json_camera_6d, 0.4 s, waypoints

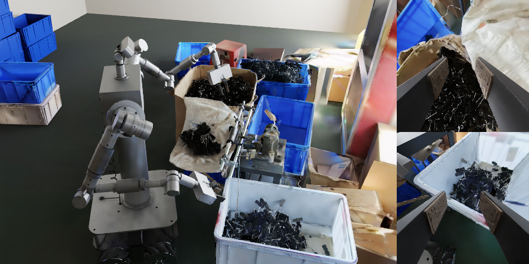R 102 299 1655, 72 39 57, 30 57 -76, 48. L 167 -257 2228, 29 88 38, -83 43 -35, 39. Camera 1178, 0 -83 -56
{"right": {"position": [0.102, 0.299, 1.655], "rotation": [0.631, -0.718, -0.294, 0.296, 0.573, -0.764], "gripper": 0.048}, "left": {"position": [0.167, -0.257, 2.228], "rotation": [0.474, 0.210, -0.855, -0.830, 0.431, -0.354], "gripper": 0.039}}

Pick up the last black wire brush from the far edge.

{"right": {"position": [0.045, 0.181, 1.679], "rotation": [0.631, -0.745, -0.217, 0.541, 0.623, -0.565], "gripper": 0.048}, "left": {"position": [0.178, -0.171, 2.109], "rotation": [0.199, 0.365, -0.909, -0.936, 0.347, -0.065], "gripper": 0.038}}
